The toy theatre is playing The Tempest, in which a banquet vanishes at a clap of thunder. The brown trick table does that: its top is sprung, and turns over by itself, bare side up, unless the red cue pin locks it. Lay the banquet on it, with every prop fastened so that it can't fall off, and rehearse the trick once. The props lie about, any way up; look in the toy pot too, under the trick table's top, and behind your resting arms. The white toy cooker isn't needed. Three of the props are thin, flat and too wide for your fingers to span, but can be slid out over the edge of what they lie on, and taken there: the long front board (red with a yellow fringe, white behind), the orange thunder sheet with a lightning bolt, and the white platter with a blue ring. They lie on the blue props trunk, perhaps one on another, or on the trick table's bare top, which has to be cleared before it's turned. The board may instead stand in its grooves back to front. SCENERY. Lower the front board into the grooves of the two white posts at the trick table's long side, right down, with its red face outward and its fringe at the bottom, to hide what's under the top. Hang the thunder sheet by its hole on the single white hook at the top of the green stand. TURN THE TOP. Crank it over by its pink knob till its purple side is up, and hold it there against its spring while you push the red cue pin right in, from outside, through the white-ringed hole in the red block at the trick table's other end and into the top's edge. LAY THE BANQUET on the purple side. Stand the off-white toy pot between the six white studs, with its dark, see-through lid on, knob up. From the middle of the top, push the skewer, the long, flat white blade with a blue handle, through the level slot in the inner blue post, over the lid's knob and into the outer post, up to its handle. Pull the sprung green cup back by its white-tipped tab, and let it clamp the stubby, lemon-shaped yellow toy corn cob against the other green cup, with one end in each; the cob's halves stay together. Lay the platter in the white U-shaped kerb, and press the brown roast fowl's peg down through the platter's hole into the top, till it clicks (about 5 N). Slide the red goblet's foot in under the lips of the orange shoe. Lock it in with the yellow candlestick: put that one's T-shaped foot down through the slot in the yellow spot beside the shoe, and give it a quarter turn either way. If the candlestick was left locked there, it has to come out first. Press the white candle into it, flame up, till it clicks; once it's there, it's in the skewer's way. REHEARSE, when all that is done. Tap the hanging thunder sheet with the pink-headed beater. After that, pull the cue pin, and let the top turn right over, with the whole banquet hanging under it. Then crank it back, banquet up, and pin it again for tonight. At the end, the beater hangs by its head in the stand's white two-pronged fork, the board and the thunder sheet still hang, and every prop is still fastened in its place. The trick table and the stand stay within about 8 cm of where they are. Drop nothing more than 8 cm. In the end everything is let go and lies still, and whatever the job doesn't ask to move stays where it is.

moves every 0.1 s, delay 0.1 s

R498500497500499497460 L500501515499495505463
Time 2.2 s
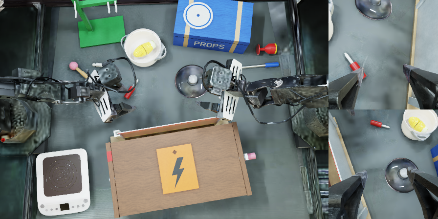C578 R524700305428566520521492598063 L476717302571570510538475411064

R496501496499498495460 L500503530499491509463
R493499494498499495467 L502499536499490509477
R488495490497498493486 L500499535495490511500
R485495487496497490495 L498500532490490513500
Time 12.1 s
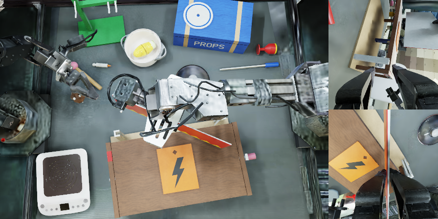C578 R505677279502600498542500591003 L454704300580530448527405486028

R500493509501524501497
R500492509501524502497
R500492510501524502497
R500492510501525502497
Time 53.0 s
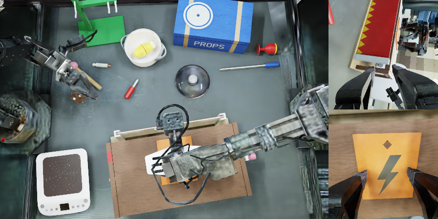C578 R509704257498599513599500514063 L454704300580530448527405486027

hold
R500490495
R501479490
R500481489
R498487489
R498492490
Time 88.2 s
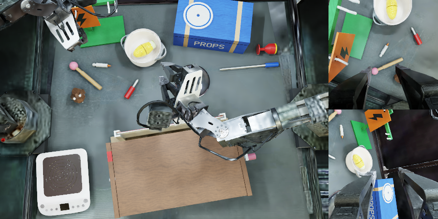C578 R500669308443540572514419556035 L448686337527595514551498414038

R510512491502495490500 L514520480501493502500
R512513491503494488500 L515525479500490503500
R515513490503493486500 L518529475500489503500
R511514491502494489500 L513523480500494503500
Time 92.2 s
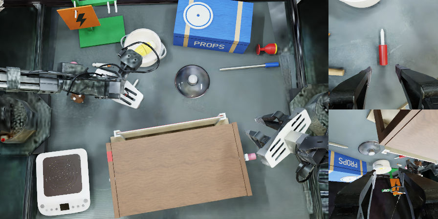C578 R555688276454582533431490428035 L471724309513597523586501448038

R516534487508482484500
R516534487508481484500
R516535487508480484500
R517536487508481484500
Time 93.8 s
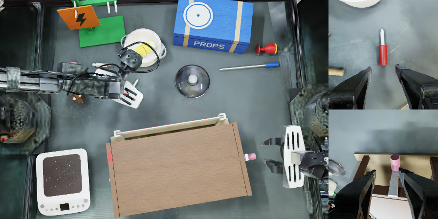C578 R569711262468593519505522402035 L471724309513597523586501448038

R511523500506493491500
R511523500506493491500
R511521501506495492500
R510519502505498493500
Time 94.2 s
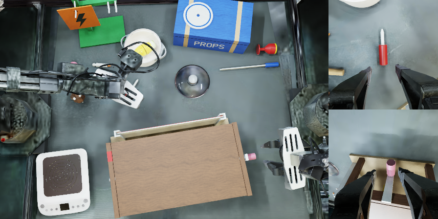C578 R570713260470594518514523404035 L471724309513597523586501448038

R509516503505499494500
R508516504505499494500
R508516505505499494500
R508516505505500494500
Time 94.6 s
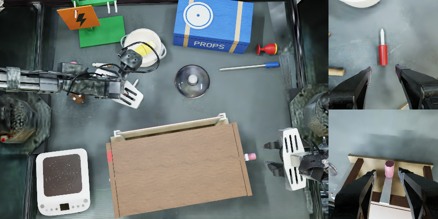C578 R571714260471594518515523404035 L471724309513597523586501448038

R506512503504500496500
R504507502502500498500
R502504501
R501502501
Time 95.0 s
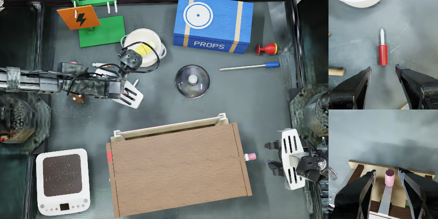C578 R572717261474594522516526405035 L471724309513597523586501448038

hold
hold
hold
L502509501
L503517502
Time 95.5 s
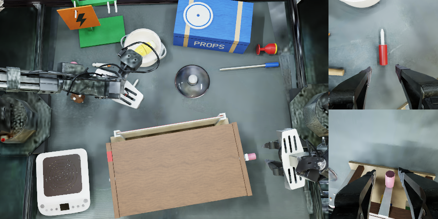C578 R572718261474594522516526405035 L471725309513597523586501448038

L502520502
L502517503
L501516504
L501513504
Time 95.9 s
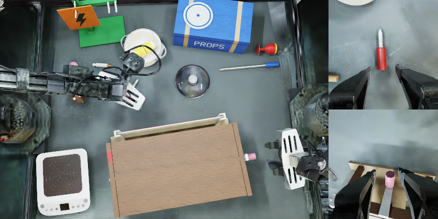C578 R573718261474594522516526405035 L472730309513597522585500447038

L501511505
L500508504
L500508504
L500508505
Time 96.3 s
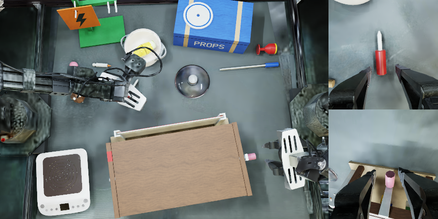C578 R573718261474594522516526405035 L473734310514596523585500447038

L500509505
L499508505
L499504504
L498503503
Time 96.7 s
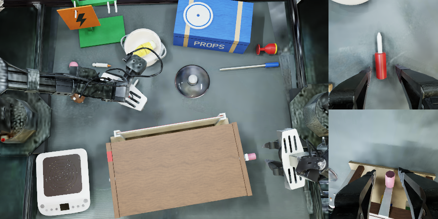C578 R573718261474594522516526405035 L473736310514596523585500447038

L498503503
L499502503
L499501504
L499501503
hold
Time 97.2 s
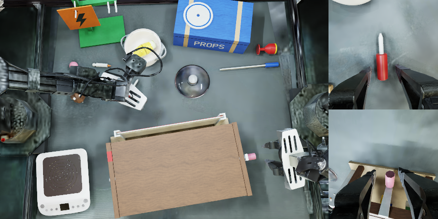C578 R573718261474594522516526405035 L472736311513596523585501448038

hold
hold
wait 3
L500500500500500501462
L500500500500500500462
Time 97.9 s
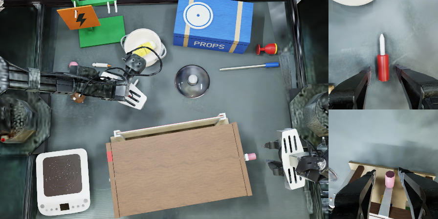C578 R573718261474594522516526405035 L472736311513597523585501448031

L501499499500500500477
L501499500500500500485
L501499500500500500485
L501499499500500500485
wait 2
L502499499
hold
L502499500
hold
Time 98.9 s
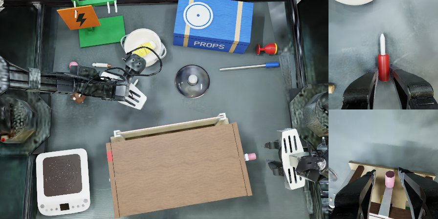C578 R573718261474594522516526405035 L472736311512597523586501448016

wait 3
L500487499
L500472499
L488465494500505499490
L475465488500510498490
L468473479500513499490
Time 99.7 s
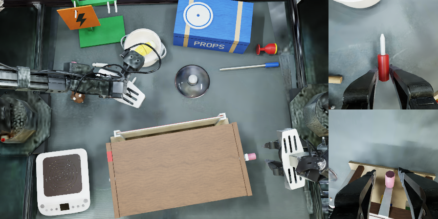C578 R573718261474594522516526405035 L470728310513597522584501446016

L467481473500515500490
L470486472500515500490
L472488471500515501490
L472489469500516501490
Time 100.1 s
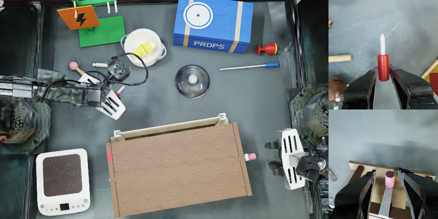C578 R573718261474594522516526405035 L460721301517597520574500433016

L475491471500515501490
L477491469500515501490
L477491468500516501490
L478493470501515501490
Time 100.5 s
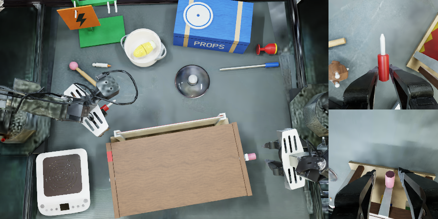C578 R573718261474594522516526405035 L453716291521597516561500421016

L480493469500515501490
L481493467500516502490
L483495470501514502490
L484496468501515501490
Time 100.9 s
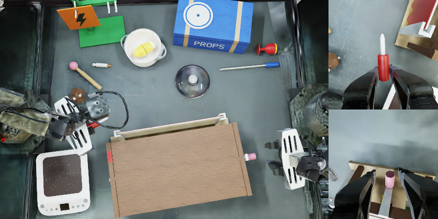C578 R573718261474594522516526405035 L448713279523597512545500411016

L487496467501515501490
L488495469501514501490
L493497481501509501490
L499497484500507500490
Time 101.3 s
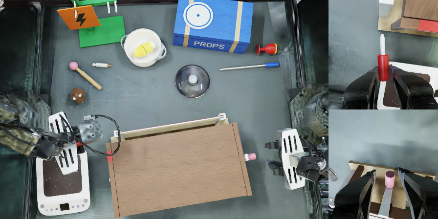C578 R573718261474594522516526405035 L443711268524597508529501404016

L503498484500506500490
L503499482500506500490
L503500483500506500490
L502500487500505500490
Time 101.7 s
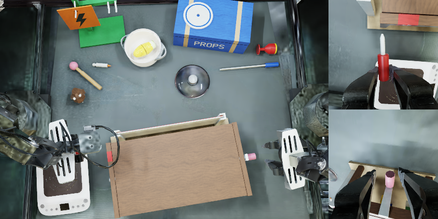C578 R573718261474594522516526405035 L444710262524597506522501402016

L503500489500504500490
L503500489501504500490
L502501490501504500490
L502500490501504500490
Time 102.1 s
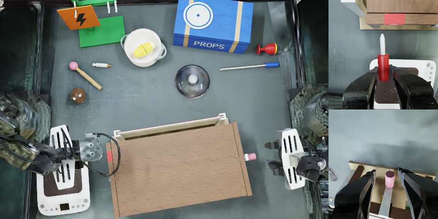C578 R573718261474594522516526405035 L444710259525597505519501402016

L502500492501503500490
L502500495
L502500498
hold
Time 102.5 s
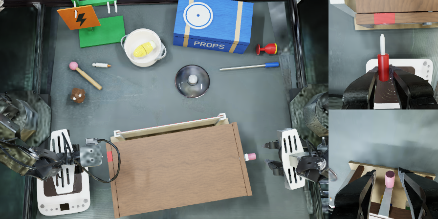C578 R573718261474594522516526405035 L444709257525597505516501401016

hold
hold
hold
hold
hold
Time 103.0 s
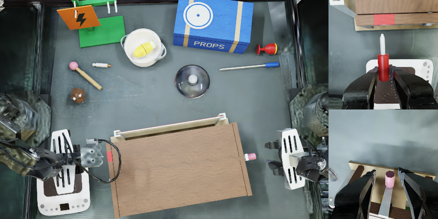C578 R573718261474594522516526405035 L445710257525597505516501401016

hold
R492505498
R487510497
R487510497
R486508496
R485506496
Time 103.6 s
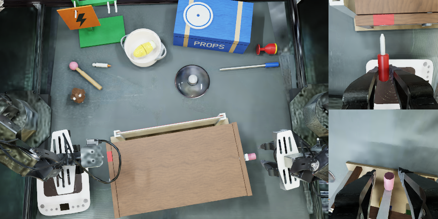C578 R570721261475594522516526405035 L445710257525597505516501401016

R486506496
R487505497
R491503497
R491501498
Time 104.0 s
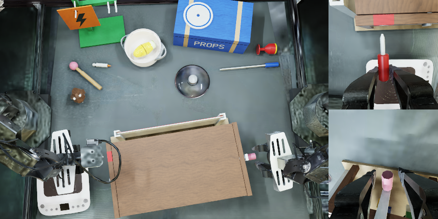C578 R567723260475594522516526405035 L445710257525597505516501401016

R490500498
R489499498
R488499497
R491499498
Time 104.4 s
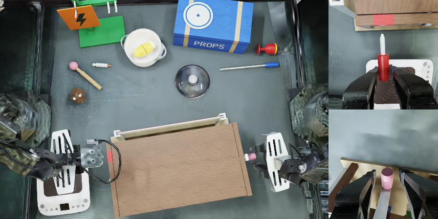C578 R564723260475594522516526405035 L445710257525597505516501401016

R494500498
R496499499
R496499498
R496499498
R497500499
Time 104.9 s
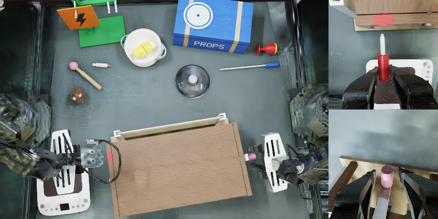C578 R563723259475594522516526405035 L445710257525597505516501401016

R497499499
R498499500
hold
hold
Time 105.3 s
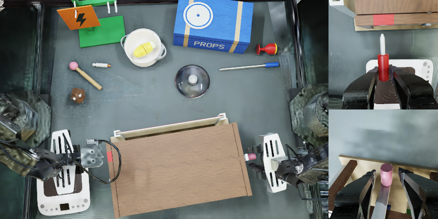C578 R563723259474594522516526405035 L445710257525597505516501401016

hold
R500500499500500500474
R500500500500500500474
R500500500500500499486
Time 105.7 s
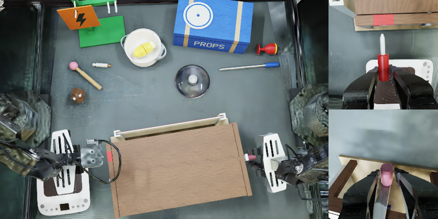C578 R563723259474594522516526405021 L445710257525597505516501401016

R500501500500500500490
R500500500500500500490
R500500499500499500490
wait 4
R499499506
R499499511
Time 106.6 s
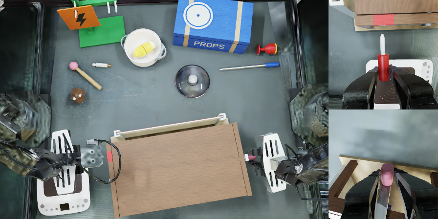C578 R563723259475594522516526405019 L445710257525597505516501401016

R498497516
R498496520
R497493521
R498491521
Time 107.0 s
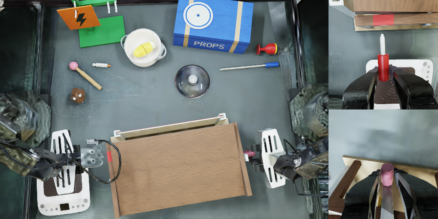C578 R562722263475595521516525405019 L445710257525597505516501401016

R498489520
R498487518
R499485516
R499484514
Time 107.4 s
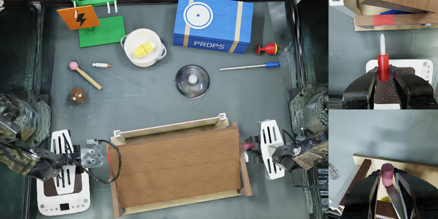C578 R561719269476595521517526405019 L445710257525597505516501401016

R499482512
R499482510
R500481507
R500481506
